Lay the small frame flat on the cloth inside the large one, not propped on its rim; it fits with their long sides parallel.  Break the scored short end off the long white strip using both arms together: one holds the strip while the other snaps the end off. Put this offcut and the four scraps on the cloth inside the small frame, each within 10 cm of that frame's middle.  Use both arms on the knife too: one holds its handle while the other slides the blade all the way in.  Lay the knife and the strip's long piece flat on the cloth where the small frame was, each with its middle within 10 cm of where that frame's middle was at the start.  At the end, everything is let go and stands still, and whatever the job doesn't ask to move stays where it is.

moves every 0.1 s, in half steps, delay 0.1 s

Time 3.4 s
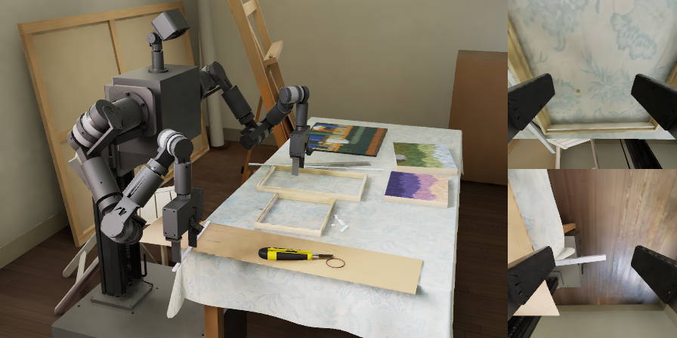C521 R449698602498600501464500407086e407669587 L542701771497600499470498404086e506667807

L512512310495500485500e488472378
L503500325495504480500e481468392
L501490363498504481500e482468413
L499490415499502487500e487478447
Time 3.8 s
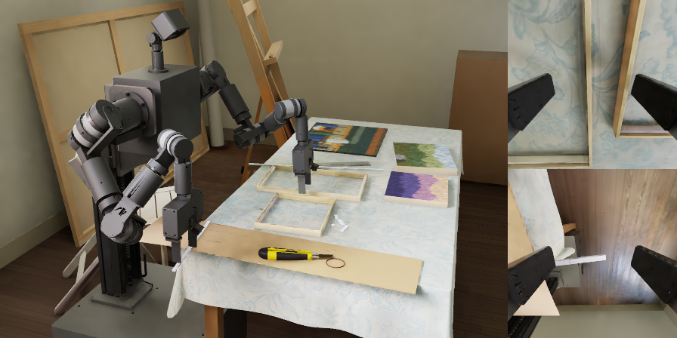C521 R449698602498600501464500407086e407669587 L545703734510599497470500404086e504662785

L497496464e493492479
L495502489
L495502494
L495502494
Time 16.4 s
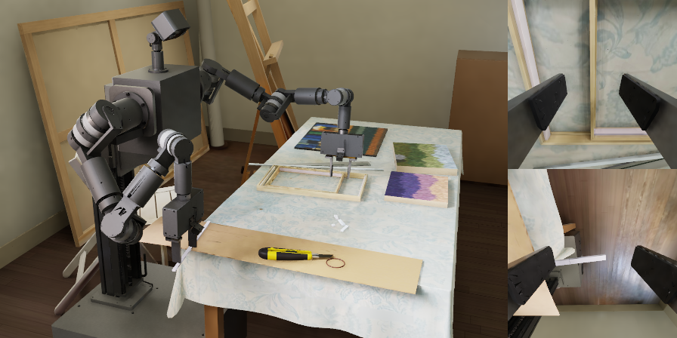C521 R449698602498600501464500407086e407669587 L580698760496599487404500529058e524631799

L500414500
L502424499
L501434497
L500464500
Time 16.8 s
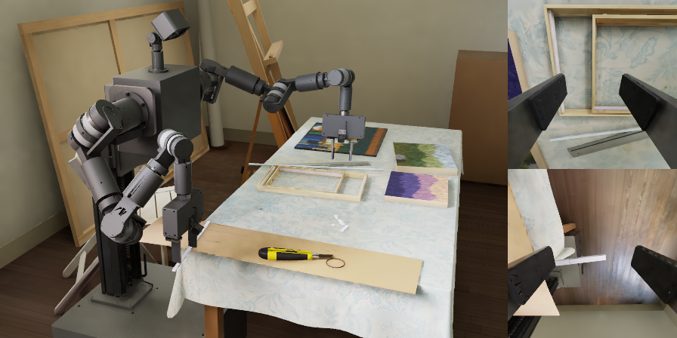C521 R449698602498600501464500407086e407669587 L581681761497599487404500528058e525623799

L500490500
hold
hold
hold
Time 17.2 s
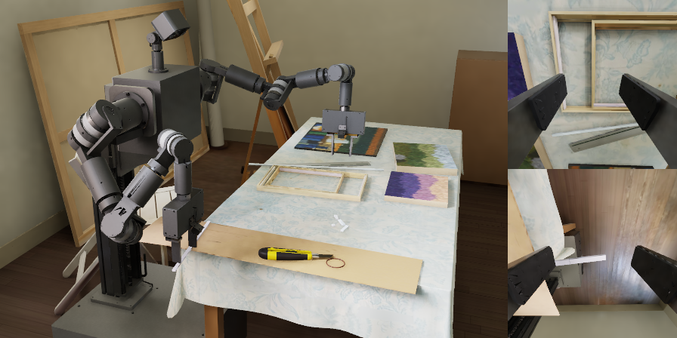C521 R449698602498600501464500407086e407669587 L581679761497599487404500528058e525620799

hold
L502502499e499498498
L506506495501494497500e499502494
L511512491505490496500e498508492
L514520487506486493500e498508490
L519524483505482491500e498518490
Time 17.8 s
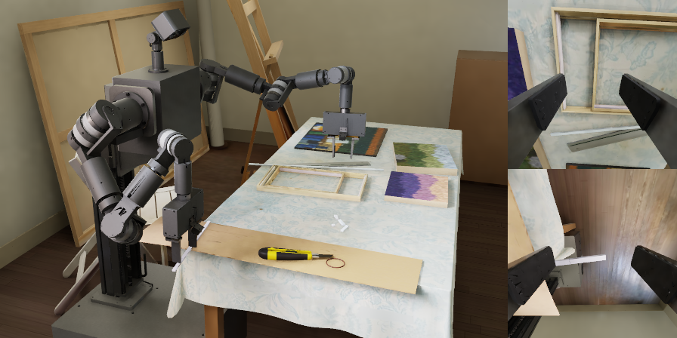C521 R449698602498600501464500407086e407669587 L582681759499599489403502523058e525621797

L521530479504480489500e495516485
L525532473503476488500e495522485
L527534468502474486500e493520479
L528534461501472484500e491524480
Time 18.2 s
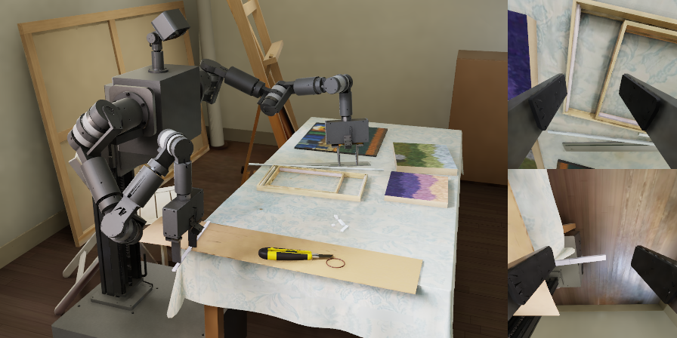C521 R449698602498600501464500407086e407669587 L588687754510599492401510505058e524625794

L527536457499472483500e490526478
L525534449495472480500e488532479
L524532441493472479500e487532477
L519530432488474479500e484528474
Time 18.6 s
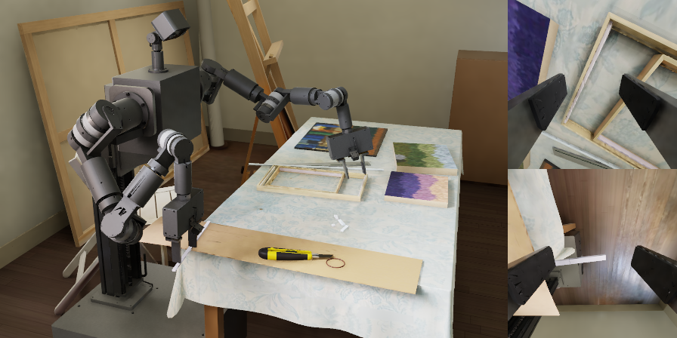C521 R449698602498600501464500407086e407669587 L593693745524597494404522484058e522630790

L514528425485476481500e484530474
L509526419483478481500e481528473
L503520411478480481500e481528473
L494516406475482483500e480530476
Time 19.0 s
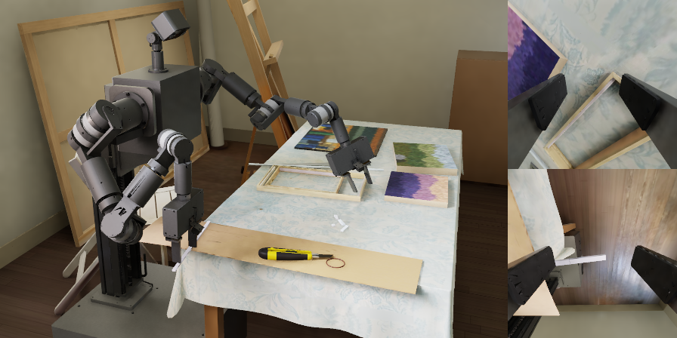C521 R449698602498600501464500407086e407669587 L597700726542590488415534460058e518637784

L486514403474484486500e478526475
L478510400471486489500e478524475
L471504399470488492500e478524477
L466502401469492494500e477524480
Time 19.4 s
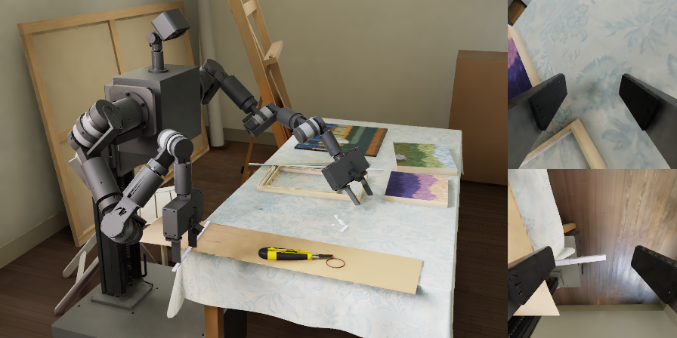C521 R449698602498600501464500407086e407669587 L595702708552582477424532444058e514642779

L459500405468494497500e479524483
L454498409471496498500e479520483
L452494414473498499500e479516483
L454494422475498503500e482514484
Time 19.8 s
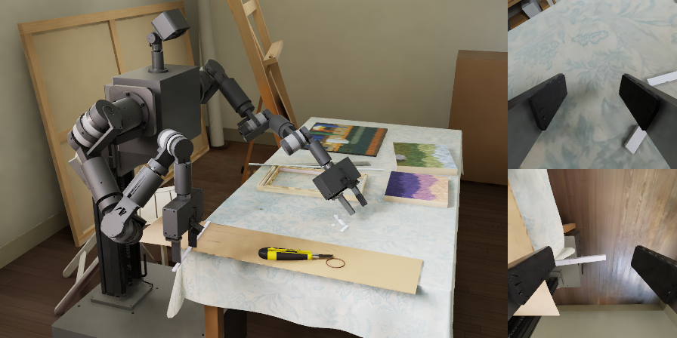C521 R449698602498600501464500407086e407669587 L585702684556572460429518432058e509647775

L457494434477500504500e483512488
L461492443479500503500e487512491
L467494456484500503500e489510494
L476496471490500502500e491506495
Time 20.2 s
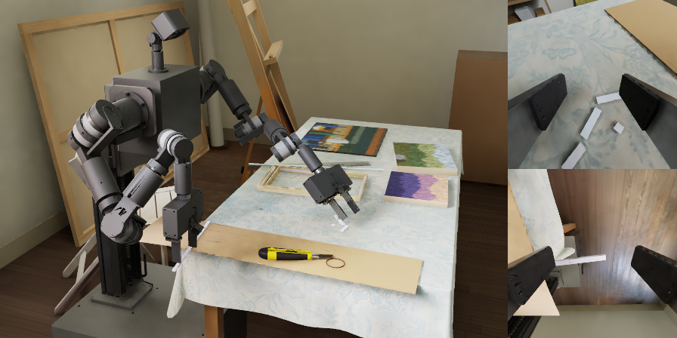C521 R449698602498600501464500407086e407669587 L576700671555566449429504429058e505650772

L486498484495500502500e497504497
L495498494e498502501
hold
hold
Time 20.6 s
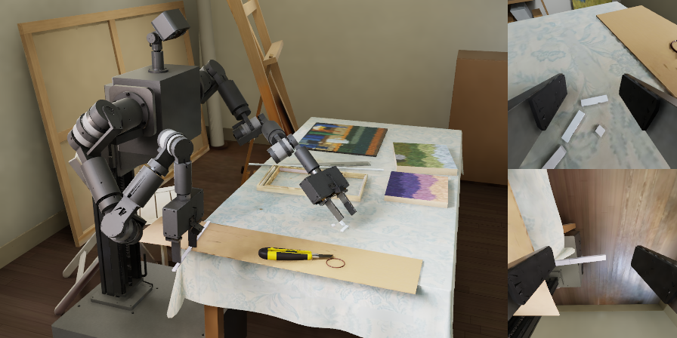C521 R449698602498600501464500407086e407669587 L573699667554565446429501430058e504650771

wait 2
L500508500
L499516498
L499516498
L499514498
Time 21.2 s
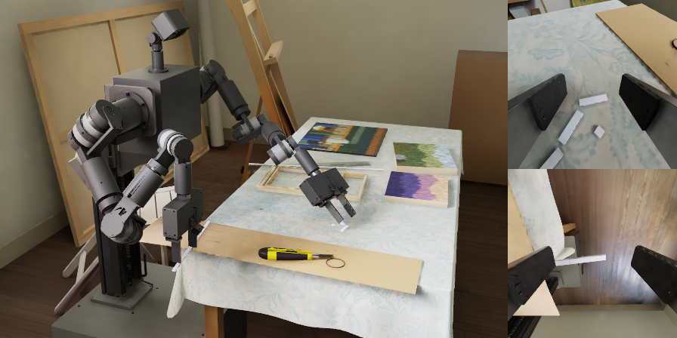C521 R449698602498600501464500407086e407669587 L573701667554565446429501430058e504651771

L499512498
L499512498499502498500
L499510498
L498506501
